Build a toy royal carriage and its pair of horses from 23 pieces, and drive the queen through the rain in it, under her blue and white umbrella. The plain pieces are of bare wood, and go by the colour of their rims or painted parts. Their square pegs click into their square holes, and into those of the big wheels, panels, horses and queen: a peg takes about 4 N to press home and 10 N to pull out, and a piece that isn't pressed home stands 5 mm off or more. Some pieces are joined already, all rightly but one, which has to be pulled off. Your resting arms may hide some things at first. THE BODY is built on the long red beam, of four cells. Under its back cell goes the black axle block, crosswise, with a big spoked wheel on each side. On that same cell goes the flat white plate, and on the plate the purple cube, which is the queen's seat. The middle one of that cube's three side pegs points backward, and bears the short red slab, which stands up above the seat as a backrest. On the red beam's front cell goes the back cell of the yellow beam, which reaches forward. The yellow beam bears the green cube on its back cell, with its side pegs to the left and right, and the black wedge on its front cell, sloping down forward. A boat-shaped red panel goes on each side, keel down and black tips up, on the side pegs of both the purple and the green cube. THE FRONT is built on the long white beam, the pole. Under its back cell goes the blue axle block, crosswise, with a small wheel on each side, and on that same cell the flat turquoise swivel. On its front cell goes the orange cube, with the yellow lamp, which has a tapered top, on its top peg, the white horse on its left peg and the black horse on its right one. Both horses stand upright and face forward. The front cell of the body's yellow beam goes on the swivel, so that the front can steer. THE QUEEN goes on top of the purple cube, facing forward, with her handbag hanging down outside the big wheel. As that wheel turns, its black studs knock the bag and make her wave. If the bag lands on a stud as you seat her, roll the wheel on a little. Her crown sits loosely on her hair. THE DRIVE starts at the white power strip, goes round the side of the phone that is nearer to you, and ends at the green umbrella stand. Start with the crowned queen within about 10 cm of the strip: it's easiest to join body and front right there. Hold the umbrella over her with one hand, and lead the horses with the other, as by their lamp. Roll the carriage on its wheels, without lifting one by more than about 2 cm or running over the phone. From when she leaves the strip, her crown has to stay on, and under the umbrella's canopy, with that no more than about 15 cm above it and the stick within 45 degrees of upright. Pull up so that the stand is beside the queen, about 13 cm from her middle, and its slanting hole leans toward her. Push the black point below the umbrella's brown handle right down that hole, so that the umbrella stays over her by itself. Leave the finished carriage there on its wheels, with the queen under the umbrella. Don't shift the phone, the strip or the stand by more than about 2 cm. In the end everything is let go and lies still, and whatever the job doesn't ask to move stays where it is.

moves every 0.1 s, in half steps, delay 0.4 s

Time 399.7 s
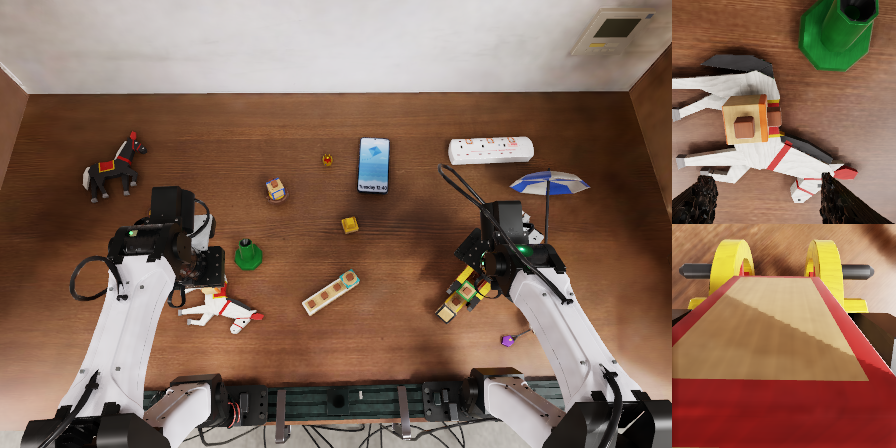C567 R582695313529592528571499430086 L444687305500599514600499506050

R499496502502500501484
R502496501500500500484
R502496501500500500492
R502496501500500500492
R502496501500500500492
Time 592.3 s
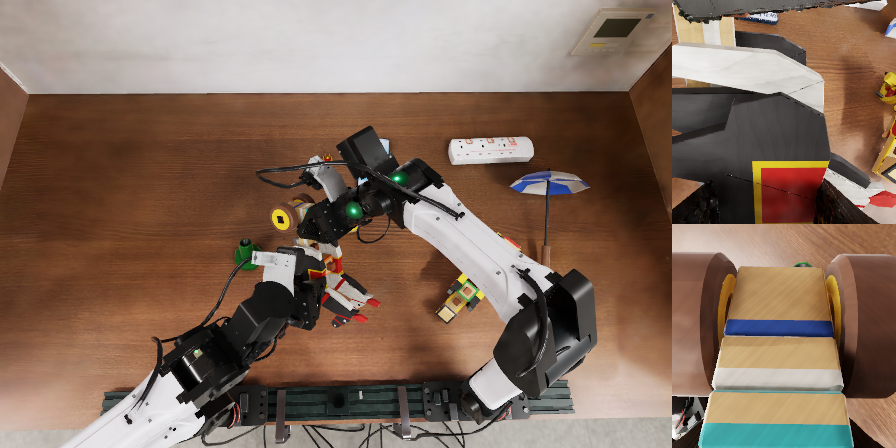C567 R490668320431572495554556562031 L495674300548559565587460472042

R497496495
R497496495
R497496495
R497496495
R499498498
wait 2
R496494493497498503490
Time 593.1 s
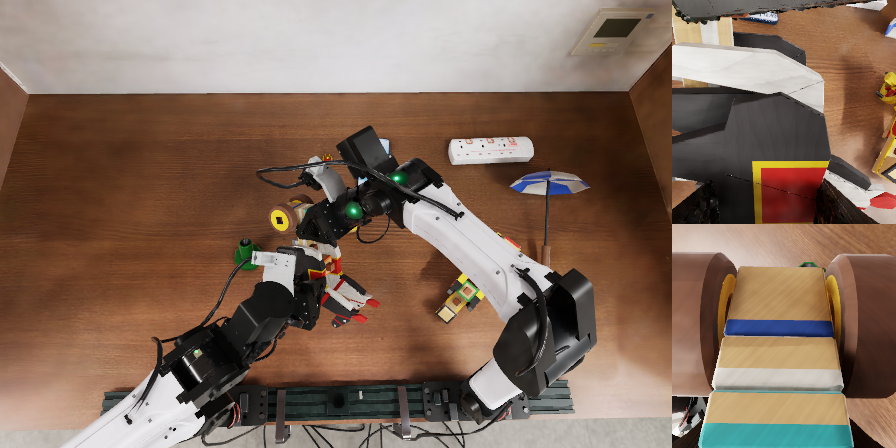C567 R489668319430571494553557563031 L495674300548559565587460472042

R493490488494496507490 L501502498
R491486483491494510490 L502502499
R488482478488494513490
R486480475486494513490 L502504499
R486478471486494513490 L500504500498500499490
R484476468483494514490 L500506500
R482474468483494514490 L502508499
R482476468483494514490 L502508499
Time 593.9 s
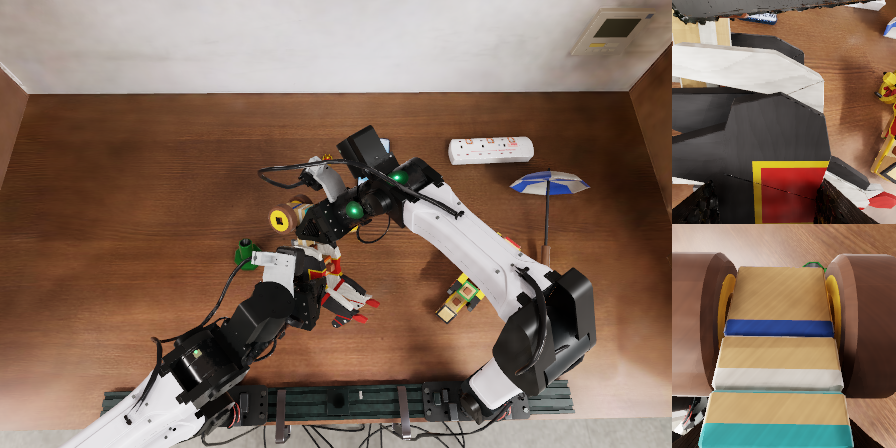C567 R489668319429570493551559563031 L495674299549559565587460471042

R486478471486494513490 L501508498
R485478473486496511490 L501508498
R485478473486496511490 L501508498
R488482478489496509490 L500506500
R491486483491498508490 L500506500
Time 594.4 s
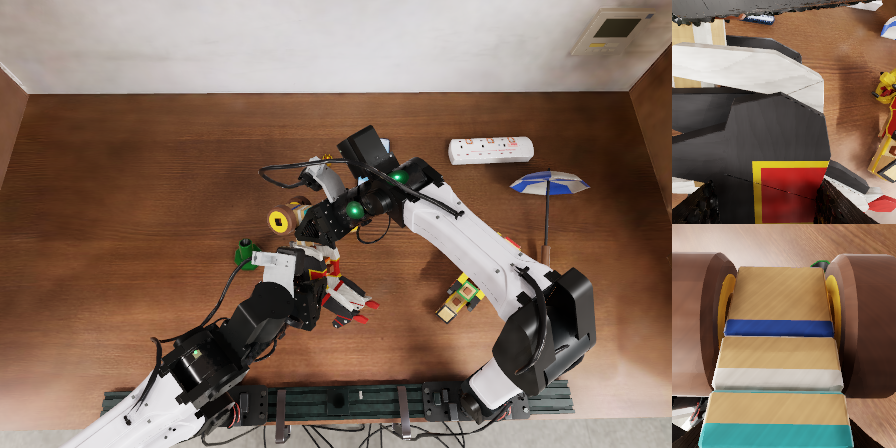C567 R489667318428569491549561562031 L496674299549558565586459471042

R490486485492498506490 L500506500
R491490487494498505490 L500504500
R494492492
R493492489
R493492489496500505490
R495492490494500505490
R495492490494500505490
R495492490
R495492490
R495492490
R495492490
R495492490
R495492490
R495492490
R495492490
R495492490
R495494490
R495494488
R496498493498498499490 L500500500
R497504497501500498490 L498502499
R498504499503500497490 L498504499499498502490
R497506497 L496506499
R495508496504500495490 L496506499
R495510496504500493490 L494506498498498501490
R497510497504502493490 L496506499
R496508499504502493490 L498506499
R498508499502502494490 L499504498
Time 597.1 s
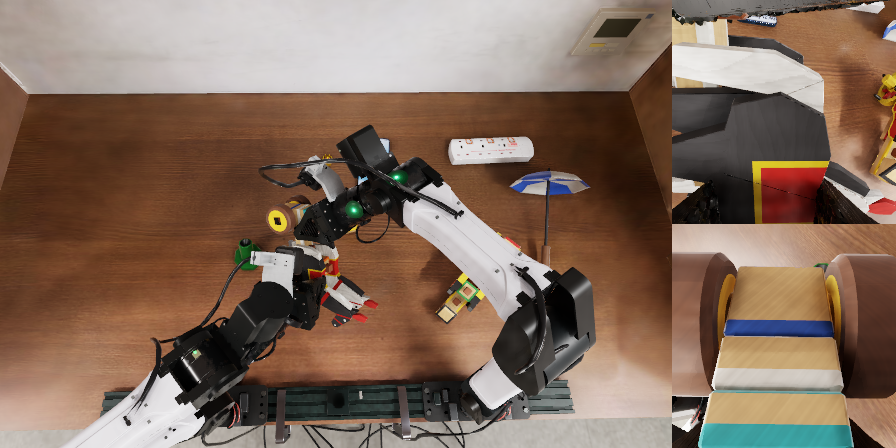C567 R488667318428568491549560562031 L495674300548558565587459472042

R500506500
R500506500
R500506500 L498504499
R500506500 L500504500
R500506500 L500504500
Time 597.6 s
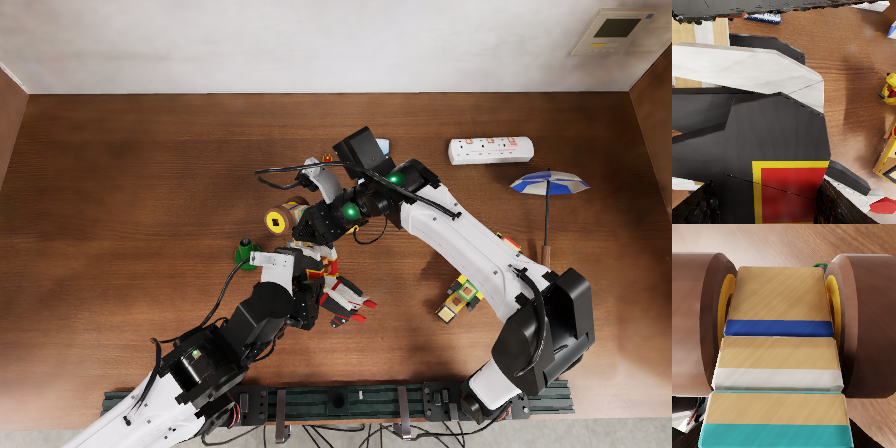C567 R488667318429570492550559563031 L495674299548559565587460473042

R500506500
R500504500
R500504500
hold
hold
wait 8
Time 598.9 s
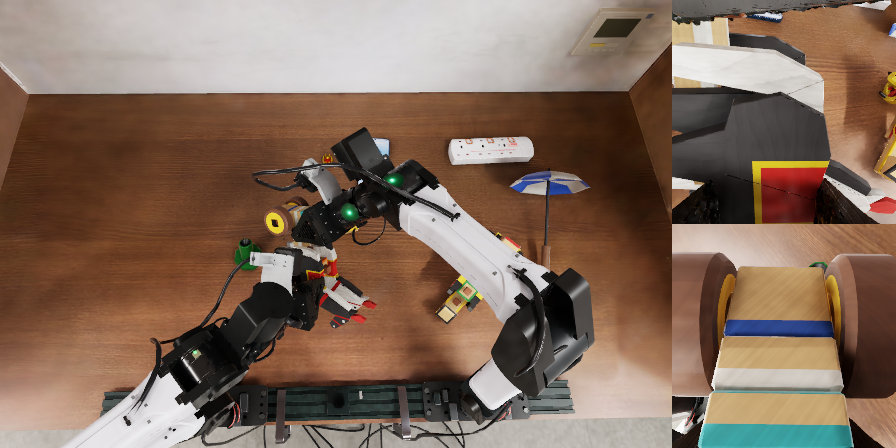C567 R487668318429570492551558563031 L495674299547560565587460473042

R499498496498498501490 L501500498
R495492490494498505490 L501500498
R492488485492496506490 L500502500
R491486483489496509490 L500504500498500501490
R488482478488496511490 L500506500
R485478475486494513490
R484476470483494514490
R482474468481492515490 L501504498
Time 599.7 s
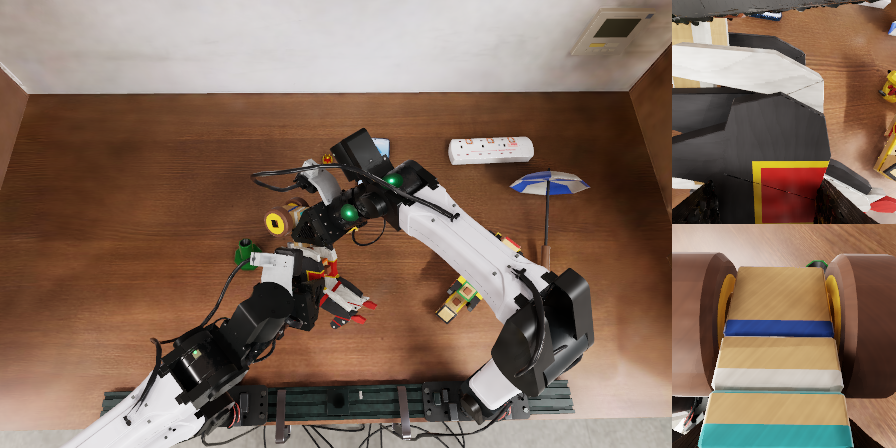C567 R487668318430571492552558563031 L495675299548560564587460473042

R482472468483492516490
R482472468483492516490 L498504499
R482472470483494516490 L498504501
R480472469483492516490 L498504501
R483476474485494514490 L498502501
R485480479488494513490
R487482481490496512490
R489484486493496510490 L498500501
R491488489493496508490 L497500503
R491488489493496508490 L497500503
R491488489493496508490
R491488489493496508490
R491488489493496508490
R491488489493496508490
R491488489495496509490
R491488489496496507490
R491488489494498507490
R493488489494498507490
R491488489494498507490
R493488489494498507490
R493488489494498507490
R491488489494498507490
R495494494497498503490
R498498499499500502490 L500498500
R501502502502500499490
R503502503
R505504506505502497490
R506506508505502497490
R507506511506502495490
R509508513508502494490 L500496500
R510510515508502494490 L500494500502500499490
R511512518511504493490 L499494502
R511512518511504493490 L499494502
R511512518511504493490 L500496500
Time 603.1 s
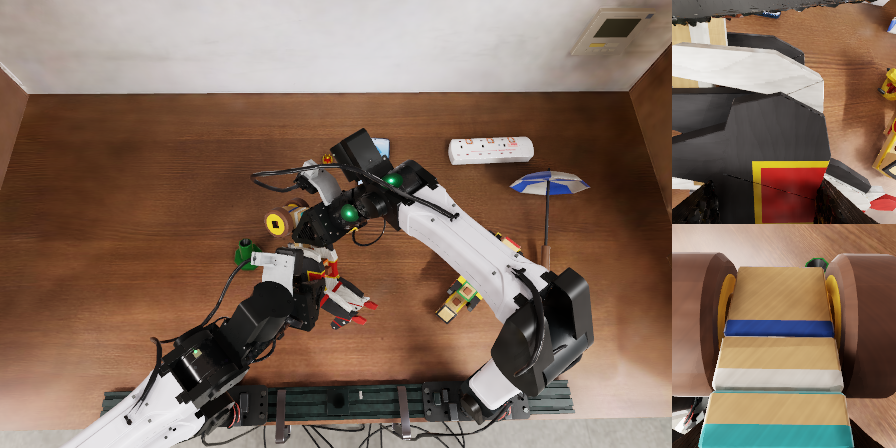C567 R487668317430571492552558563031 L495675299548560564587459473042

R511512518511504493490 L500496500
R511512518511504493490 L500496500
R511512518511504493490 L500496500
R511512518511504493490 L500496500
R512512516509504492490 L500496500
R512512516509504492490 L502496499
R513514514507504492490 L502496499
R513512514507504492490 L502496499
R513514514507504492490 L502496499
R513512514507504492490 L502496499
R513512514507504492490 L502496499
R509510511506502493490 L502498499501500498533
R507506506503502497490 L501500498500500500533
R503502503501500498490 L500502500500500500527
R502500501
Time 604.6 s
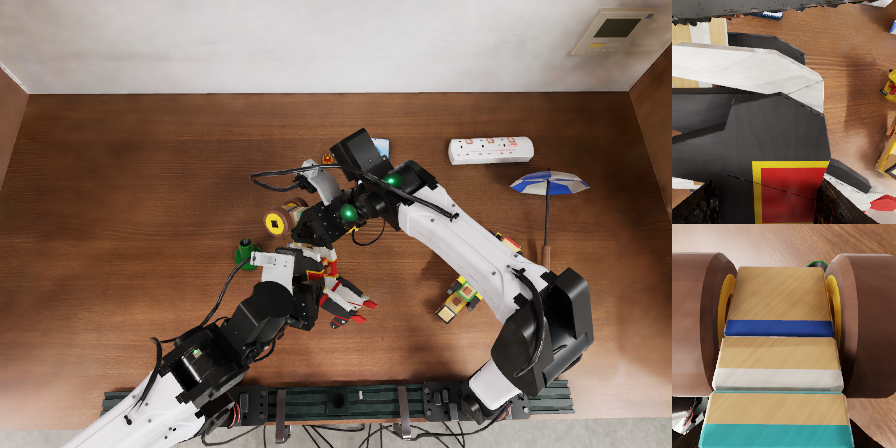C567 R487668318430571492552558563031 L495675299547560564588460473042

hold
R505502506
R506502508
R508502509
R508502509
